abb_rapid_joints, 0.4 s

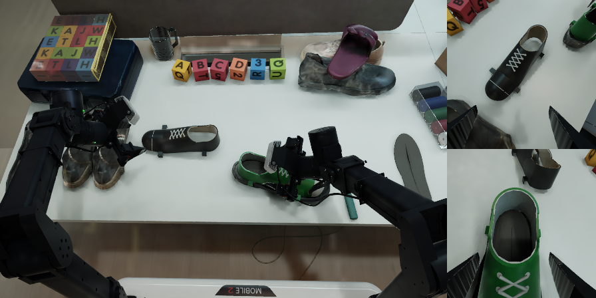R joints 19 100 57 -9 -36 -51, 356 -71 60, 25 72 -65, 97 -21 14, 84. L joints 13 98 84 -55 35 60, 401 291 152, 38 -51 -78, -80 -60 0, 87. Camera -1 -4 853, 46 8 -88, 4 -100 -6
T_ROB_R: MoveAbsJ [19.2,100.2,56.6,-9.0,-36.1,-50.6], vmax, fine, tool0;
T_ROB_R: g_MoveTo 84.3;
T_ROB_L: MoveAbsJ [12.6,98.5,84.2,-55.2,35.5,60.5], vmax, fine, tool0;
T_ROB_L: g_MoveTo 87.4;

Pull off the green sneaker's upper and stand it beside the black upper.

T_ROB_R: MoveAbsJ [18.3,99.1,56.4,-11.2,-34.3,-51.0], vmax, fine, tool0;
T_ROB_R: g_MoveTo 87.8;
T_ROB_L: MoveAbsJ [-6.5,102.2,90.1,-59.6,30.3,61.0], vmax, fine, tool0;
T_ROB_L: g_MoveTo 87.8;
